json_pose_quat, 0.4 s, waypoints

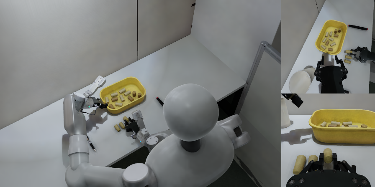R 454 32 38, 93 4 -35, 4 -100 0, 18. L 577 122 125, 28 -58 -76, -90 -43 0, 48. Camera -460 494 1695, 51 -30 -81, -51 -86 0
{"right": {"position": [0.454, 0.032, 0.038], "rotation": [0.010, -0.822, -0.019, -0.569], "gripper": 0.018}, "left": {"position": [0.577, 0.122, 0.125], "rotation": [0.183, 0.794, -0.503, 0.290], "gripper": 0.048}}

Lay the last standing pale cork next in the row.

{"right": {"position": [0.451, 0.033, 0.029], "rotation": [0.011, -0.824, -0.018, -0.566], "gripper": 0.013}, "left": {"position": [0.578, 0.122, 0.125], "rotation": [0.183, 0.794, -0.502, 0.290]}}
